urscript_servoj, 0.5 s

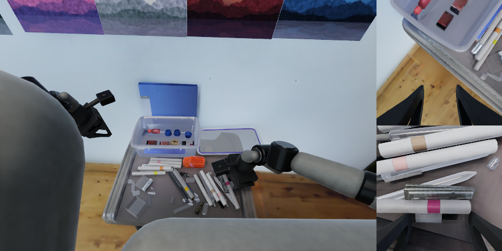R joints -17 53 -50 -120 -29 28 -64, 392 -99 24, -5 26 -96, 97 26 2, 63. L joints -47 77 -56 -98 38 24 -42, 490 334 172, 27 -37 -89, -80 -60 0, 37. Torso joints 351. Base. Camera 63 60 629, 71 0 -71, 1 -100 1
servoj([-0.2880, 0.9193, -0.8744, -2.0931, -0.5124, 0.4946, -1.1235]) # right
rq_move(76) # right
servoj([-0.8186, 1.3412, -0.9824, -1.7182, 0.6637, 0.4148, -0.7292]) # left
rq_move(151) # left
set_torso([0.351])
set_base([0.000, 0.000, 0.0000])

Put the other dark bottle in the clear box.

servoj([-0.2890, 0.9092, -0.8834, -2.0760, -0.5196, 0.4875, -1.1332]) # right
rq_move(72) # right
rq_move(149) # left
set_base([0.000, 0.000, 0.0007])
